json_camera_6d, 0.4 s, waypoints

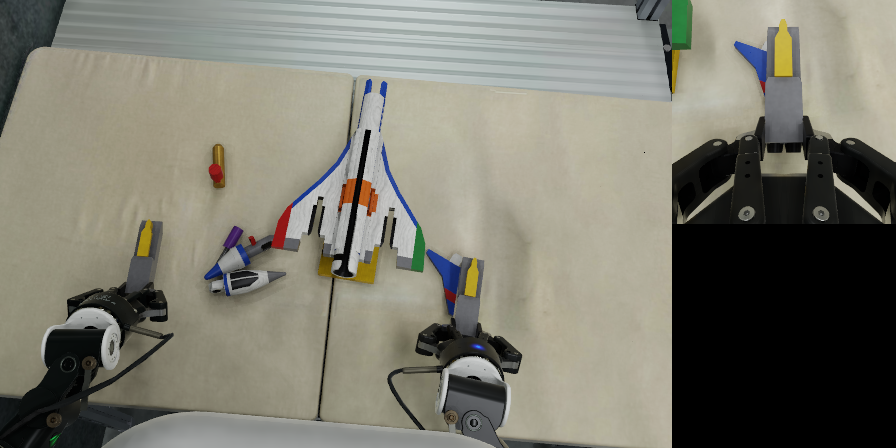R 185 152 909, 14 -22 97, 98 19 -10, 34. L -295 99 939, 2 -22 98, -100 -4 1, 34. Camera 962, 0 -40 -92
{"right": {"position": [0.185, 0.152, 0.909], "rotation": [0.164, -0.956, -0.242, 0.976, 0.193, -0.099], "gripper": 0.034}, "left": {"position": [-0.295, 0.099, 0.939], "rotation": [-0.033, 0.976, 0.217, -0.999, -0.036, 0.010], "gripper": 0.034}}

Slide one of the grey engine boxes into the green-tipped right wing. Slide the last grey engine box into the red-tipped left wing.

{"right": {"position": [0.060, 0.150, 0.897], "rotation": [0.134, -0.961, -0.242, 0.985, 0.155, -0.071], "gripper": 0.000}, "left": {"position": [-0.180, 0.112, 0.921], "rotation": [-0.104, 0.968, 0.228, -0.991, -0.120, 0.055], "gripper": 0.000}}
